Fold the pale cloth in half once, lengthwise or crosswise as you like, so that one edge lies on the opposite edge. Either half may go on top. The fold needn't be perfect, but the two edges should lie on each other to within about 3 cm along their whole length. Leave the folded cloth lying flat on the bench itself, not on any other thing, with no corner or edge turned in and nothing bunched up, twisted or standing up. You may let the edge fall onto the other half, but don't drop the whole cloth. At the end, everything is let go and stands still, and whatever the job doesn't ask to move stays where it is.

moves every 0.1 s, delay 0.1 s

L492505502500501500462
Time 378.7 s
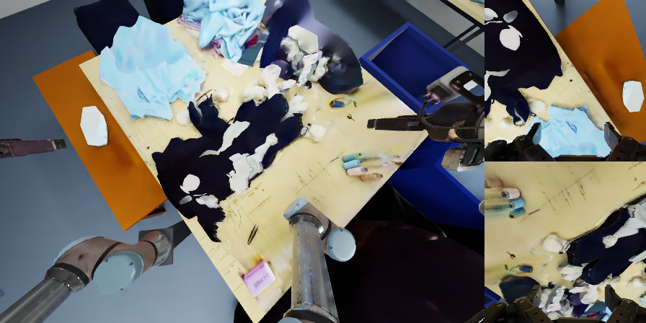C576 R602585303495587549401501489087 L381587281496589546400500492088

L483510503500502501462
L464522507499505501462
L448532510498508502490
L431542513497512503475
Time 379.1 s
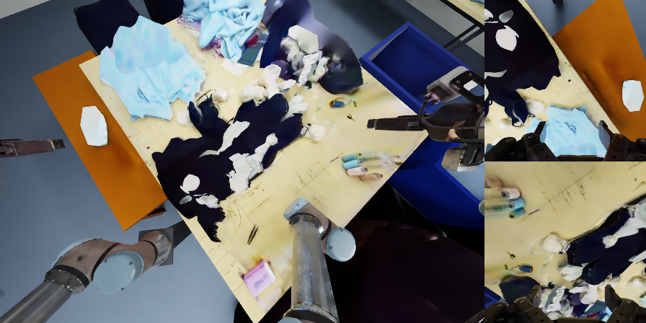C576 R602585303495587549401501489087 L376590282497589546400499495061

L418550514497515504489
L410555515496518505500
L406558516496521506500
L404560516496524507500
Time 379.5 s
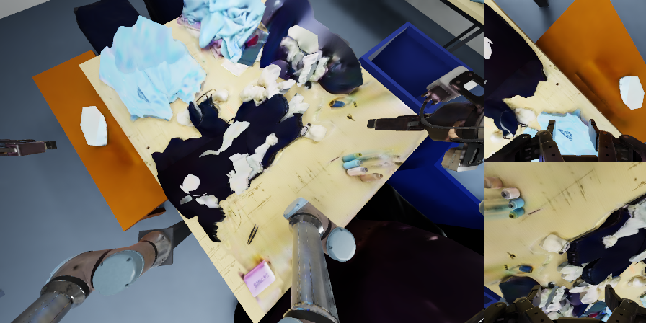C576 R602585303495587549401501489087 L357602285499590543400495508050

L404562517495526507500
L404562518495528508500
L404563518494530508500
L405564519494532509500
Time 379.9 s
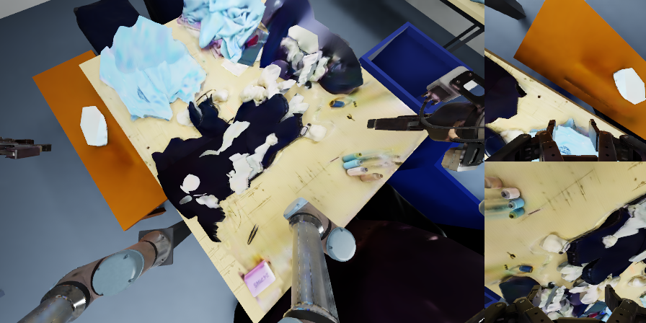C576 R602585303495587549401501489087 L334617290502592538405490530050

L406566519494533509500
L408568520493534509500
L409569521493535510500
L411571523493535510500
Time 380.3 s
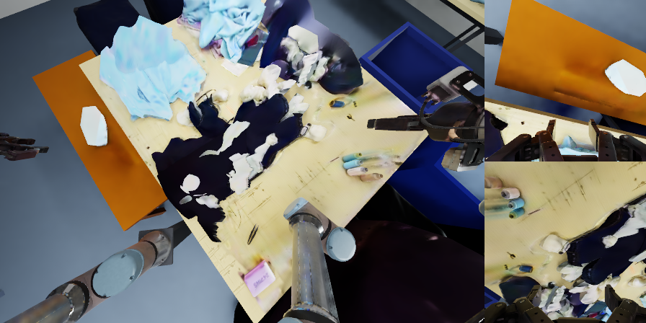C576 R602585303495587549401501489087 L312633294505595532418486556050

L413573524493535510500
L415575525493535510500
L417577526493534510500
L420580527493533509500
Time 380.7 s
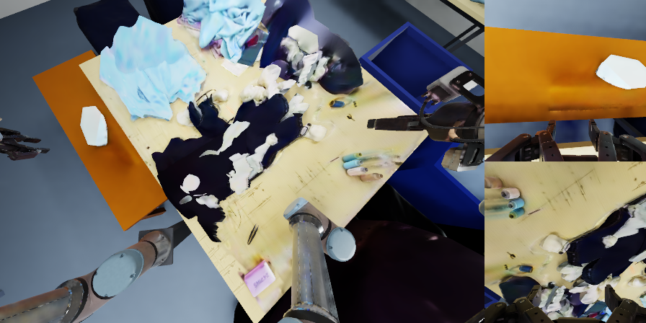C576 R602585303495587549401501489087 L291650300505597524439484578050

L423582529493532509500
L427585530494531508500
L430587532494529508500
L435590534495527508500
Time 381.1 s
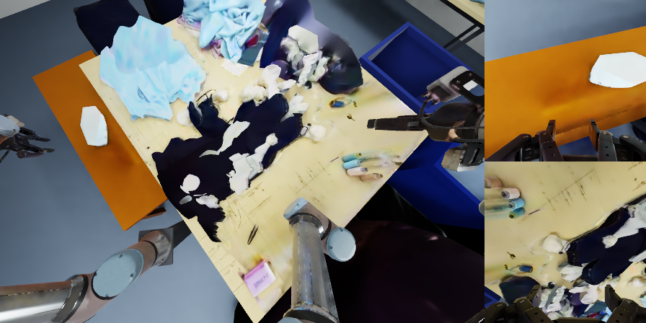C576 R602585303495587549401501489087 L273670307504598517463485592050

L439593535495525507500
L445595537495522506500
L450597538496519505500
L456599540497515504500
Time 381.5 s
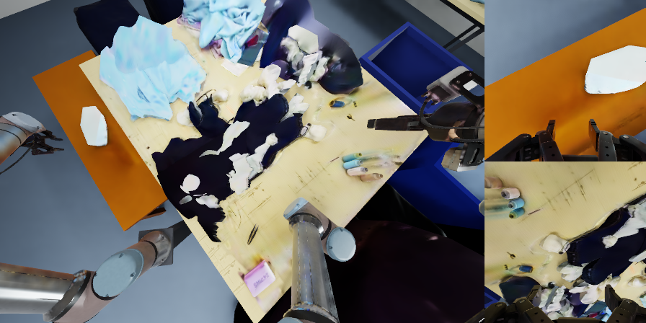C576 R602585303495587549401501489087 L259692316502599513484488598050

L461601541498512504500
L467602543498508503500
L471603544499505502500
L477599544499503501500
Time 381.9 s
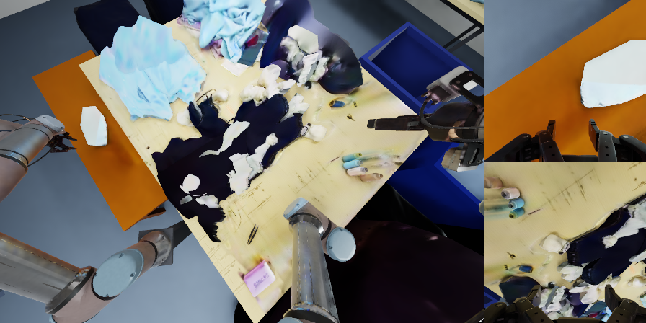C576 R602585303495587549401501489087 L249716325500599511493489599050

L480595542
L485579534
L489564527
L494543518
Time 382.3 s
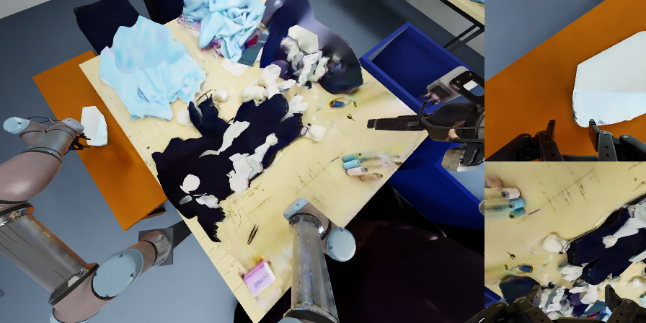C576 R602585303495587549401501489087 L244737335500599510494490599050

L497526511
L499514506
L500507503
L500504501
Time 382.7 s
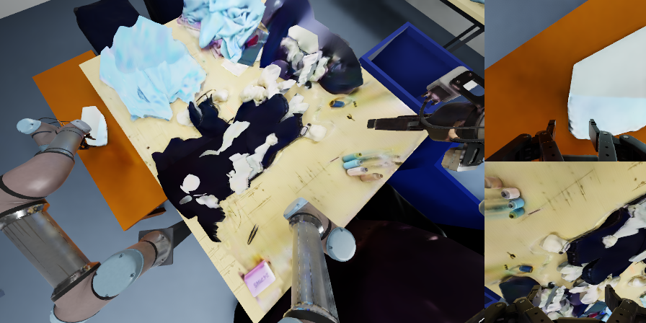C576 R602585303495587549401501489087 L243743337500599510494490599050

L500502501
hold
hold
hold
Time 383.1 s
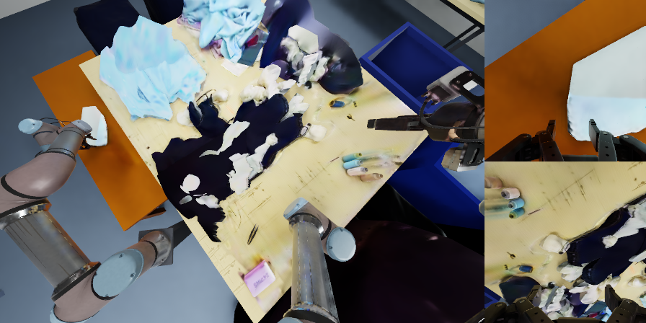C576 R602585303495587549401501489087 L243744338500599510494490599050

hold
L502509501
L503518503
L504524505
L504528506
L503526506
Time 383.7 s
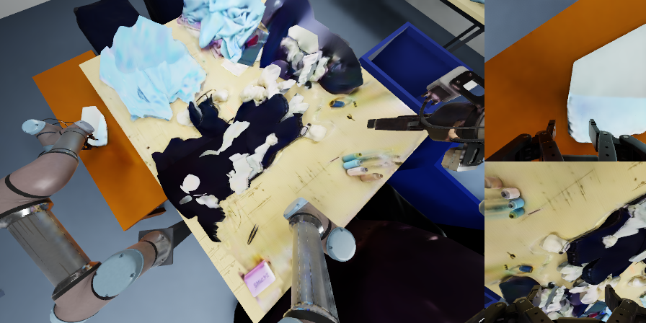C576 R602585303495587549401501489087 L244748338500600510494490599050

L503524505
L502517504
L501511503
L500506502
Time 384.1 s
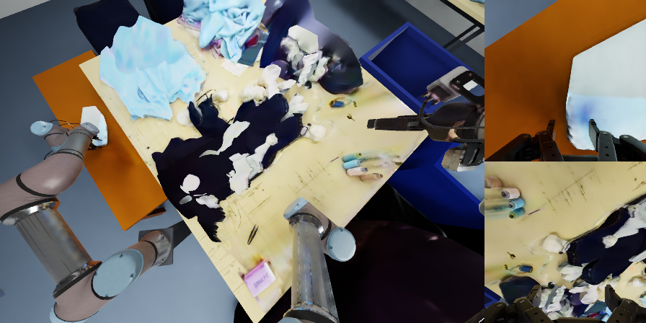C576 R602585303495587549401501489087 L245754339500600510494490599050

L500503501
hold
hold
hold
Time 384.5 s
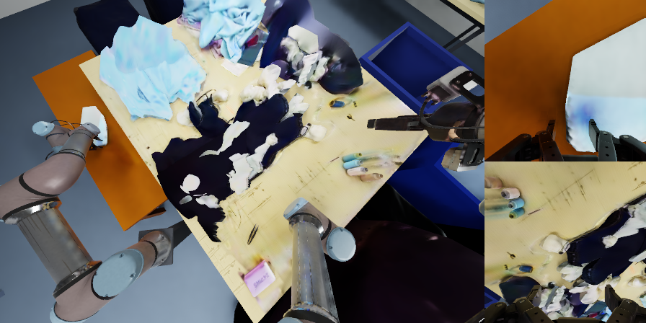C576 R602585303495587549401501489087 L245754339500600510494490599050

hold
L500500500501500500460
L500500500500500500460
L500501500500500500460
hold
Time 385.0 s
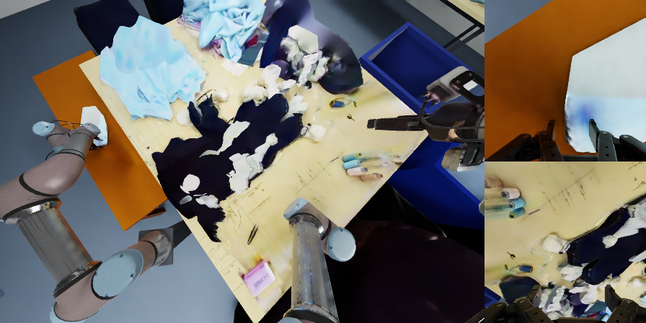C576 R602585303495587549401501489087 L245754340499599510494490599038

L500501499500500500462
L500501499500500500476
L500501500500500500489
L500501500500500500490
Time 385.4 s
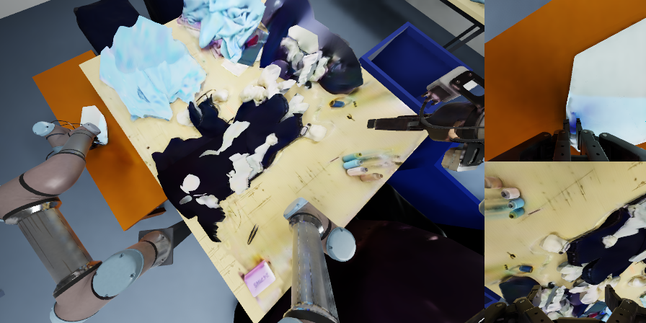C576 R602585303495587549401501489087 L245754340499599510494490599010

L500501500500500500490
hold
L504492496501500495490
L508484491501500490490
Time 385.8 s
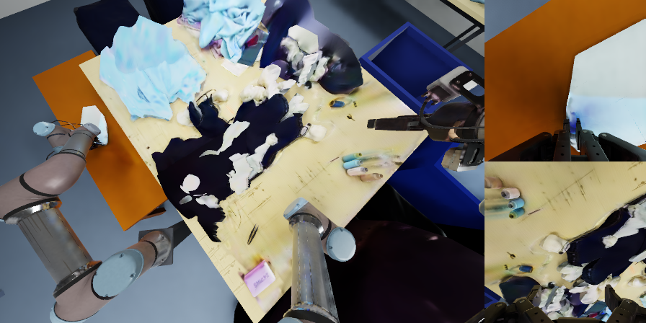C576 R602585303495587549401501489087 L245755340500599510494490599010

L519469478502497483490
L527455468502494479490
L538450454502491479490
L547450444502488480490
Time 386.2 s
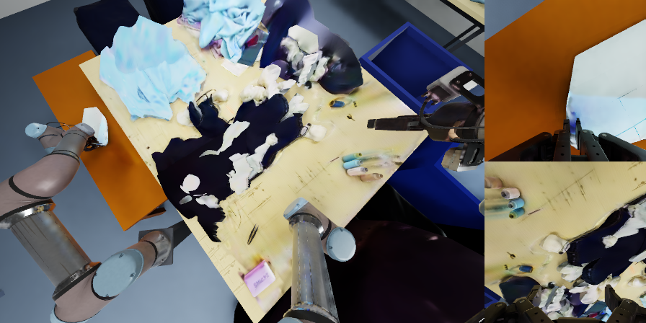C576 R602585303495587549401501489087 L252747332515598512489490599010

L553455435502487484490
L558461430502487487490
L560467426502487490490
L562472424502487493490
